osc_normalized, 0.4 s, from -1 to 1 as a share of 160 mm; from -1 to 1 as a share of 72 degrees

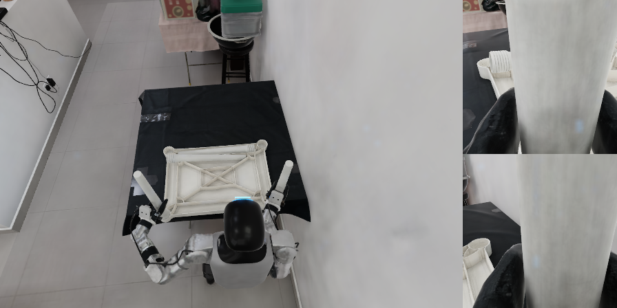R 258 -193 203, 87 -49 0, -49 -87 0, 38. L 242 336 161, 92 -40 -5, -40 -92 2, 37. Camera -186 40 1159, 55 -2 -84, -5 -100 -1

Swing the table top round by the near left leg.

[0.004, 0.026, 0.002, 0.001, -0.003, 0.102, -0.43, 0.000, 0.000, 0.000, 0.000, 0.000, 0.000, 1.00]
